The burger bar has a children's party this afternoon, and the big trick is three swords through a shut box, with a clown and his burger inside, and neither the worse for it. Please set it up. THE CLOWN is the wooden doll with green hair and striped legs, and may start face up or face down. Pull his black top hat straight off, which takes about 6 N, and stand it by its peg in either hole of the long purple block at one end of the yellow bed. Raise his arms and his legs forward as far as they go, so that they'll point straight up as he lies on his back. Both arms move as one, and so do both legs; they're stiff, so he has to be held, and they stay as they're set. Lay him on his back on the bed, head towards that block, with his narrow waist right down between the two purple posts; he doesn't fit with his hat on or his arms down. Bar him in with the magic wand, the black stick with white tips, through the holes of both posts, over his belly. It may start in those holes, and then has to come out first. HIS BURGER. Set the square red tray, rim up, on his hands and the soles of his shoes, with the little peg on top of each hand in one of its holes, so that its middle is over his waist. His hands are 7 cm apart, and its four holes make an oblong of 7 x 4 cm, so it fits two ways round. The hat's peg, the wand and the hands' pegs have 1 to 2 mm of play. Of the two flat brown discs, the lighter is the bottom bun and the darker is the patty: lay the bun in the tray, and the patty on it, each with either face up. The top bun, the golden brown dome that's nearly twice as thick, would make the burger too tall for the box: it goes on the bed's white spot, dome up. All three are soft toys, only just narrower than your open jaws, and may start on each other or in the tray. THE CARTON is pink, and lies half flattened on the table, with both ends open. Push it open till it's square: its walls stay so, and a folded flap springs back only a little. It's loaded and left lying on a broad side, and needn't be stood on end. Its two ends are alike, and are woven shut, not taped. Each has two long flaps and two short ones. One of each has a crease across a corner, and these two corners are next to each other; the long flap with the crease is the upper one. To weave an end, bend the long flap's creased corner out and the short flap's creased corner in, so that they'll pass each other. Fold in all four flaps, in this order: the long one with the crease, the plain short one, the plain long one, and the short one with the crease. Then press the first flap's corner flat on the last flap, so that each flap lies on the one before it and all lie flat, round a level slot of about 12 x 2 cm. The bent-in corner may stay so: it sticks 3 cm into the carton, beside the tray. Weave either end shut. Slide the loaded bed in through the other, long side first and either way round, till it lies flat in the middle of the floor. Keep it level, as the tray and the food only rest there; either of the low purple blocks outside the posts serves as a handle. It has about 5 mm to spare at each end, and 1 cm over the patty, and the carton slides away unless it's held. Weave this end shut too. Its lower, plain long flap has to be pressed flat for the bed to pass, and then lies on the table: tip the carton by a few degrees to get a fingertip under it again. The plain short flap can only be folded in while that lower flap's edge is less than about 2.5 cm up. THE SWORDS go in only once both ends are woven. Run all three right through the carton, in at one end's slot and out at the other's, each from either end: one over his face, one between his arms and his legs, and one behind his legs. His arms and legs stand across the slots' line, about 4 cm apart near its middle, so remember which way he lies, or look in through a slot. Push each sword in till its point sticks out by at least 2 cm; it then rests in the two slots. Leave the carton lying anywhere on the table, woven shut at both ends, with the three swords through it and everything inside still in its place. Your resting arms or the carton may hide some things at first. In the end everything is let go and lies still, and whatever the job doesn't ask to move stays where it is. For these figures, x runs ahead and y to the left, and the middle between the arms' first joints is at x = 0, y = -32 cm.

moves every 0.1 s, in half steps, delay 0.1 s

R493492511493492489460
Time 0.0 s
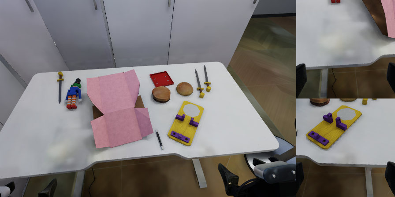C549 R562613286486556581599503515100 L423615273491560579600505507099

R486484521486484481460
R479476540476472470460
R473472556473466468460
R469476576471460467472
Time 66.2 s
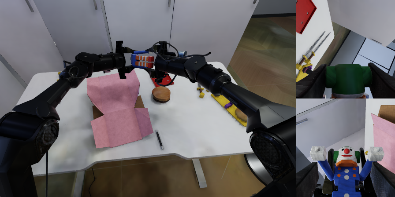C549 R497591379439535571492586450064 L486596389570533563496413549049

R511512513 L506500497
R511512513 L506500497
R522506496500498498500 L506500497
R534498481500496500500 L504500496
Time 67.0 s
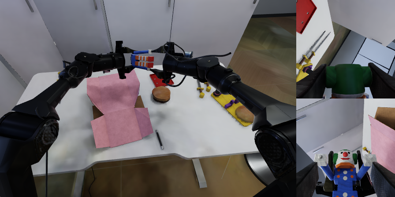C549 R504590376428530563493587450064 L486596389571533563497413549049

R492480457504452526500
R491486465504460522500
R492486477503476514500
R493486485503486508500
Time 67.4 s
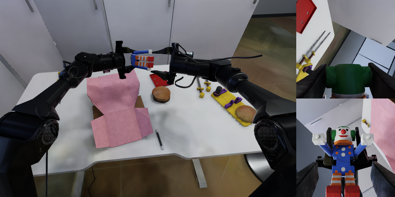C549 R503589371414521546494586450064 L486596389571533563497413549049

R493486491501494506500
R495488494502496504500
R494490496502496504500
R494490496502496504500
R496492496
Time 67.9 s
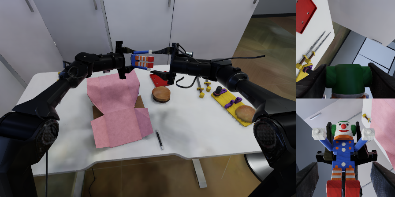C549 R503588371413519545494586450064 L486596389571533563497413549049

R498494498
hold
hold
hold
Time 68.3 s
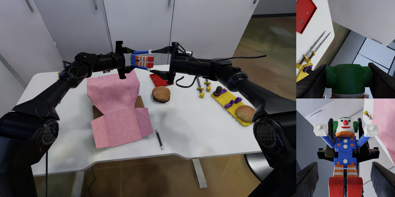C549 R502587370412518544493587451064 L486596389571533563497413549049

hold
R521496486500500500460
R542490473500500500460
R526476450500502500460
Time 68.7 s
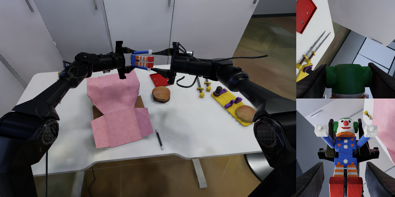C549 R504587370412518544493586450040 L486596389571533563497413549049

R500464434500502500477
R472460425498502500490
R460462428
R458478452496504498500
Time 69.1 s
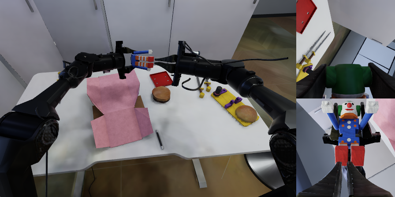C549 R505580361412516544491587451006 L486596389571533563497413549049

R458492476496504496500
R460508501498506496500
R463514515498504496500
R470516528
